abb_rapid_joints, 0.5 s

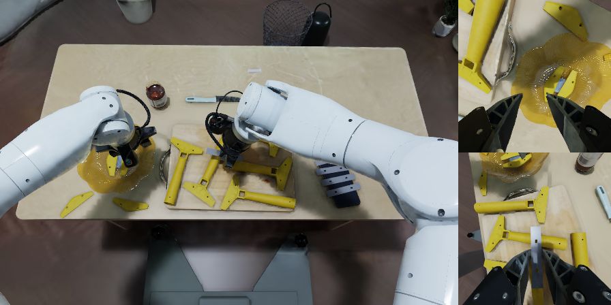R joints 5 -74 -31 -73 71 37 34, 463 28 88, 0 33 -94, 98 -17 -6, 17. L joints 13 -36 5 -88 26 -27 -66, 467 275 66, 13 5 -99, -41 91 -1, 40. Camera 154 11 851, 38 1 -93, 6 -100 2
T_ROB_R: MoveAbsJ [4.6,-73.7,-30.8,-72.9,71.3,36.9,33.6], vmax, fine, tool0;
T_ROB_R: g_MoveTo 17.1;
T_ROB_L: MoveAbsJ [13.0,-35.8,5.1,-87.5,26.1,-26.6,-65.9], vmax, fine, tool0;
T_ROB_L: g_MoveTo 39.6;

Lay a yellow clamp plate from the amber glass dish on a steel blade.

T_ROB_R: MoveAbsJ [0.3,-83.3,-27.4,-61.6,75.3,40.9,31.7], vmax, fine, tool0;
T_ROB_R: g_MoveTo 12.8;
T_ROB_L: MoveAbsJ [13.0,-32.7,6.5,-80.9,32.2,-45.0,-57.6], vmax, fine, tool0;
T_ROB_L: g_MoveTo 39.4;
